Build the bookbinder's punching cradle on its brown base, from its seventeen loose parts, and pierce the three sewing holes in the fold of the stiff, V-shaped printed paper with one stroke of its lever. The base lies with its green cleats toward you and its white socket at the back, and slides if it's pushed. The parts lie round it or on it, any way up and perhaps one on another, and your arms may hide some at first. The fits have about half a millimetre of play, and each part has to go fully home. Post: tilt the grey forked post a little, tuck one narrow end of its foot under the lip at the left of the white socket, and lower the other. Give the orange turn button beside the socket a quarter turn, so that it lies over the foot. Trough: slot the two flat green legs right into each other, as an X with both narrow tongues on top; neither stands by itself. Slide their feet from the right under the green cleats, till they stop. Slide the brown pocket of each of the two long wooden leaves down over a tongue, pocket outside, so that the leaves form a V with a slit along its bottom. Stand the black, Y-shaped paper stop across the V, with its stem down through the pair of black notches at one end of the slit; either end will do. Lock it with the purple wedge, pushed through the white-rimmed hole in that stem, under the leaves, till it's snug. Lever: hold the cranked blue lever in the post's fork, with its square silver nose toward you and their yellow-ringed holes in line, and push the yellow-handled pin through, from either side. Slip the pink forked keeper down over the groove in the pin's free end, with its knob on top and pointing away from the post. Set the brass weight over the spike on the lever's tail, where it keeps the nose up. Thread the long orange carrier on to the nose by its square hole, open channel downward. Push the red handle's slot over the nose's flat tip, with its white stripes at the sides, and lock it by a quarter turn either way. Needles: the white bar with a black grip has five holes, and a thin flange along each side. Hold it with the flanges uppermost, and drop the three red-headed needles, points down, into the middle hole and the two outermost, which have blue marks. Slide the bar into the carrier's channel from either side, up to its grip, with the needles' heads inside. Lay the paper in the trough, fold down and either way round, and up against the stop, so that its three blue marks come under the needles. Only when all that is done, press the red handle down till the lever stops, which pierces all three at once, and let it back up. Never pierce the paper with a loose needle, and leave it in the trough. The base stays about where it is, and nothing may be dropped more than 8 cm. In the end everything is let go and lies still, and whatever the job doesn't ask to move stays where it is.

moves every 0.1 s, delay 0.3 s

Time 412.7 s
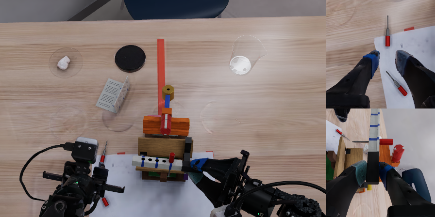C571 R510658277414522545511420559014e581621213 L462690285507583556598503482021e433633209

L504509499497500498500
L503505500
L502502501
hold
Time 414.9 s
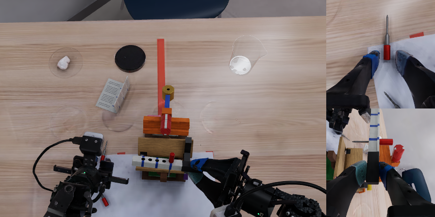C571 R510658277414522545511420559014e581621213 L463703290510585552598499482021e439637217

L500500500500500500478
L500500500500500500491
L500500500500500500493
L500500500500500500493
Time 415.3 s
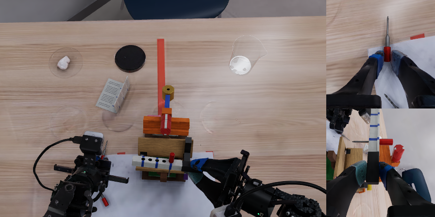C571 R510658277414522545511420559014e581621213 L463703290510585552598499482008e439637217

L500500500500500500493
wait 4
R500500500500499500490 L499488500
R499500500500498501490 L498475499500499501493
L498468511507501503493
L499469521513503505493
L500476519511503504493
L501476522512504504493
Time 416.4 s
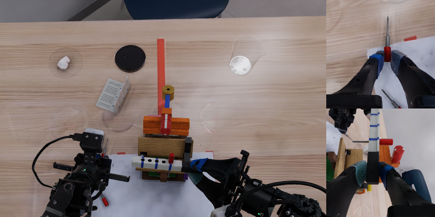C571 R510658277413521545511420559014e581621213 L464696292510583554598500481008e438636216

L501474527516505506493
L501479521512504505493
L501480521511504505493
L500476526515504506493
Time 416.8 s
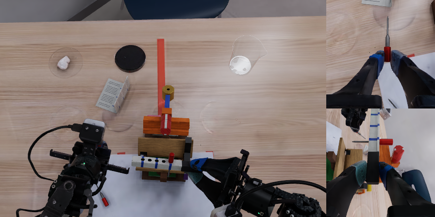C571 R510658277413521544511420559014e581621213 L464687300508573568597511477008e436636218

L500481520512503504493
L501482519511503504493
L503477523514505506493
L502480519511503504493
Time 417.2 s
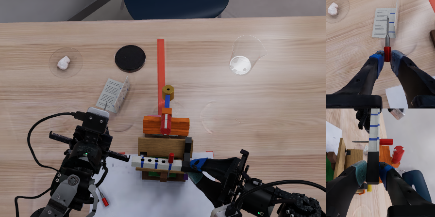C571 R510658277413521544511420559014e581621214 L465679307507563578595520475008e436635220

L503479518511504504493
L505473520515505506493
L504479514511504504492
L506478511510504504492
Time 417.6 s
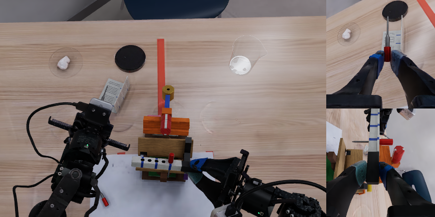C571 R510658277413521544511420559014e581621214 L466672315508549587591532473008e436635223

L510472512514506505492
L508476510512505504492
L508475510512505504492
L511469511515507506492
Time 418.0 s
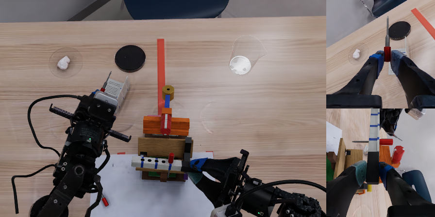C571 R510658277413521544511420559014e581621214 L468664320511537592587541473008e436635225

L507477509511505504492
L506478509510504504492
L509472511514506506492
L512466511517508507492
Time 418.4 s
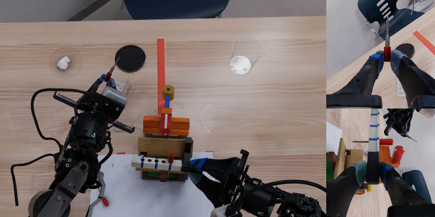C571 R510658277413521544511420559014e581621214 L473654324518521596582551474008e436634228

L513466510517508507492
L514468506517508508492e502498508
L515468503517508508492e502498508
L518471499516509506492
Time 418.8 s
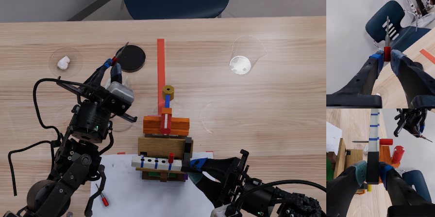C571 R510658277413521544511420559014e581621214 L477643327526505596575562476008e436633231

L519471497516510507492
L519473495516510508492
L518474494516510508492
L517475494515509508492
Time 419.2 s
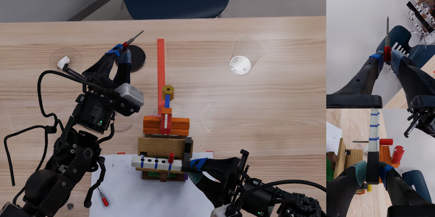C571 R510658277413521544511420559014e581621214 L485631327541485590563576484008e436632235

L518475494515509508492
L518477492516510508492
L517480490516511509492
L515484488515510509492
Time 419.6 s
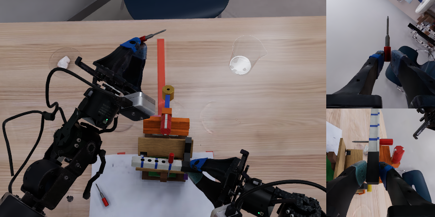C571 R510658277413521544511420559014e581621214 L494622325555473579552585492008e435630238

L514486488515510509492
L515489486514510510492
L515491486514510510492
L514492484514511510493
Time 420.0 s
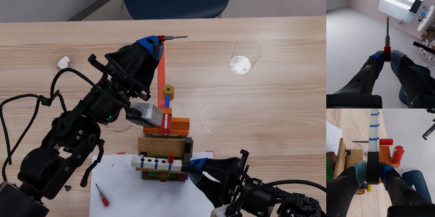C571 R510658277413521544511420559014e581621214 L500616320569467565542591501008e435628242

L514493484514511511492
L512495484513510511492
L511496484513510511492
L510499484513511511492
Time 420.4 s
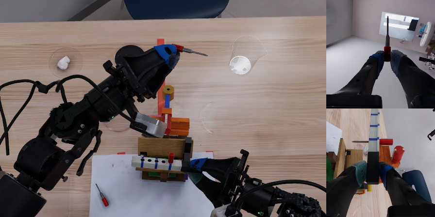C571 R510658277413521544511420559014e581621214 L507613314582468547530595513008e434626245

L508501484513511511492
L506504486513510512492
L505506486512510513492
L503508486512511513492
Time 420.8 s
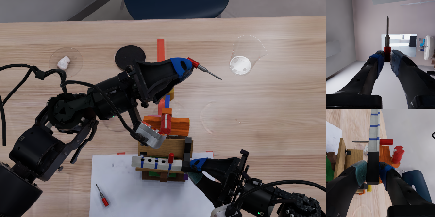C571 R510658277413521544511420559014e581621214 L512613307593475528518595525008e433623248

L501509487512511513492
L500505494507505508492
L499504495506504506492
L499508492507506508493
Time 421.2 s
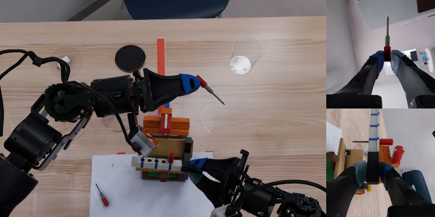C571 R510658277413521544511420559014e581621214 L514617300599492507504592540008e432619252

L499508492507507508492
L498503496504504505492
L498503498503502504492
L497506496504503506492
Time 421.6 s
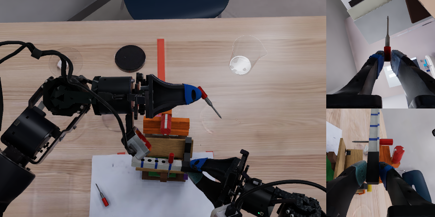C571 R510658277413521544511420559014e581621214 L514620298600500501500589546008e432617253

L497507495505504507492
L497506496505504506492e501499501
L498504496504504505492e502500501
L499501498502502502492
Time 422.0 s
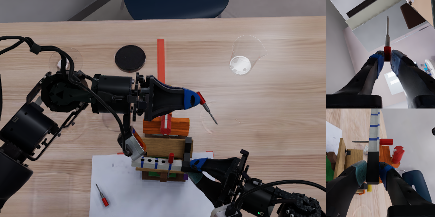C571 R510658277413521544511420559014e581621214 L514622297600508497495587550008e432616254

hold
hold
hold
L496506497504504506492
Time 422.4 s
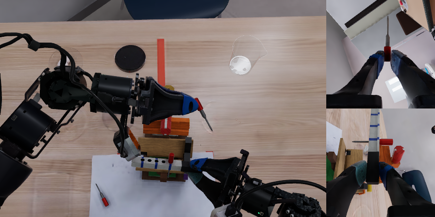C571 R510658277413521544511420559014e581621214 L513624295599514493492584554008e432615255

L493512493508508512492
L490514495510509515492
L487515496510509515492
L484516498509508516492
L482517499508508516492
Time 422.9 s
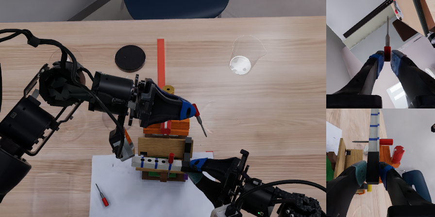C571 R510658277413521544511420559014e581621214 L512627293596525487487580559008e432614256

L481517500508508516492
L481516501508507516492
L488509501506504510492
L490508500505504508492
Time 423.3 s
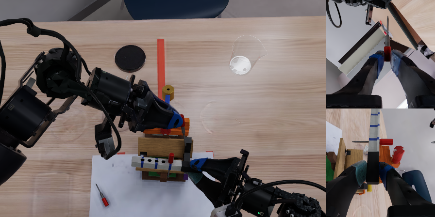C571 R510658277413521544511420559014e581621214 L506634291585548479479568570008e431610258

L490510498505505508492
L490509498505505508492e496488503
L493506498503503506493e496489503
L495504499502501504492
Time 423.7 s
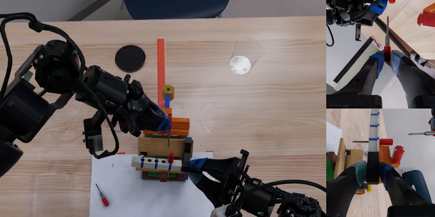C571 R510658277413521544511420559014e581621214 L500639291574563478474558577008e431607259

L497504498
L497506497
L497507496
L498508494
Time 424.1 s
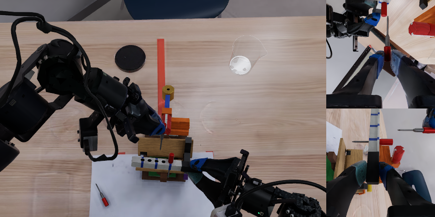C571 R510658277413521544511420559014e581621214 L499641291570568477473554580008e430605259

L498506495
L498504497
L498502499
L499502499
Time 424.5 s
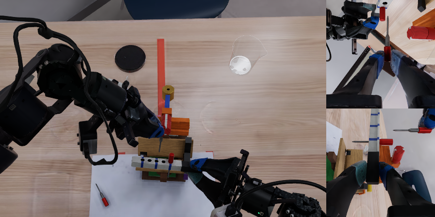C571 R510658277413521544511420559014e581621214 L498642290570568478473554580008e429605259

hold
L499502499
hold
hold
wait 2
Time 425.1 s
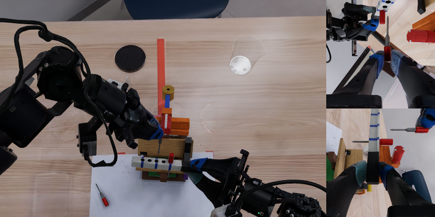C571 R510658277413521544511420559014e581621214 L498643289570568478473554580008e429606258

L499501498
L498503497500501499493
L498506495
L498509494
L498510493
L498510492498501499492
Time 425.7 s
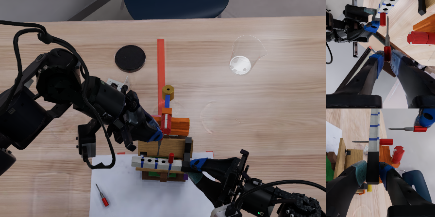C571 R510658277413521544511420559014e581621214 L497644288570568477474554580008e428606258

L498510492
L498510493
L498509494
L499505496
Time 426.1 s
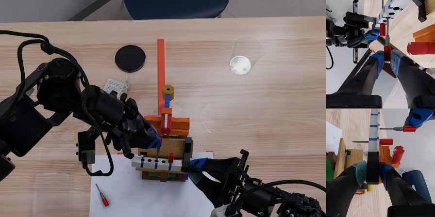C571 R510658277413521544511420559014e581621214 L497648286570567476475555580008e427608256

L499504496
L499505496
L499506495
L499506495
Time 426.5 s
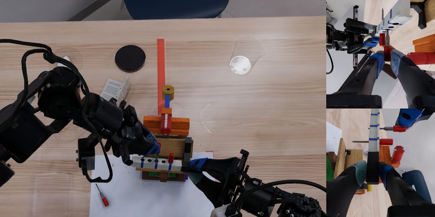C571 R510658277413521544511420559014e581621214 L496650284570567476475555580008e427609255

L500504497e501506496
L500502498e501506497
hold
hold
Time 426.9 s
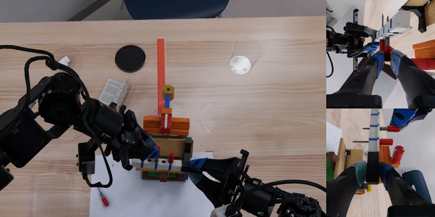C571 R510658277413521544511420559014e581621214 L496652283570567476475555579008e426609254

hold
hold
L500499501500501500514
L500499501500501499509
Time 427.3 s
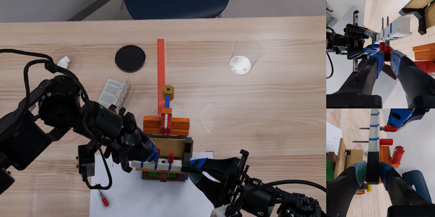C571 R510658277413521544511420559014e581621214 L496653282571567476475556579008e426611253

L501499501500500499506
hold
hold
hold
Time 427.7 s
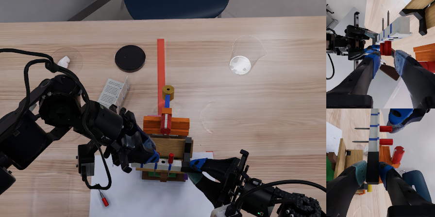C571 R510658277413521544511420559014e581621214 L496653282570567475476555580017e426611253

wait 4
L491490504
L483480509
L490474513500496494500
L503472514499492487500
L515473508498493484500
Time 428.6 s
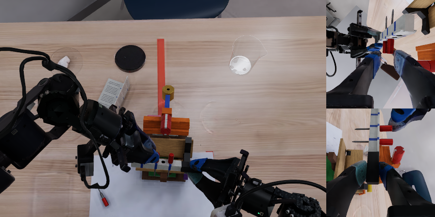C571 R509658277413521544511420559014e581621214 L494650282571565473477558578017e426610253

L519474504497494483500
L522475502496494482500
L522475502496494482500
L522475502496494482500
